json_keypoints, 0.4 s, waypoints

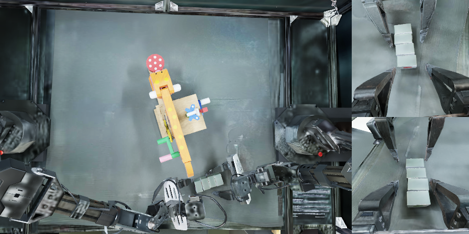R -163 -158 33, -27 83 -49, 95 30 -3, 56. L -184 -98 36, 20 -68 -71, -97 -25 -3, 56. Camera 10 10 846, 5 -6 -100, 1 -100 6
{"right": {"points": [-130.2, -257.4, 91.8, -199.0, -169.4, 33.6, -126.0, -146.8, 31.6]}, "left": {"points": [-207.8, -16.3, 120.9, -221.2, -107.3, 34.9, -147.2, -88.2, 37.1]}}

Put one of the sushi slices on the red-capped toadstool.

{"right": {"points": [-131.5, -249.3, 79.5, -199.7, -159.8, 22.7, -125.5, -138.2, 20.1]}, "left": {"points": [-197.9, -24.9, 107.9, -212.2, -116.3, 22.3, -137.6, -96.6, 23.6]}}
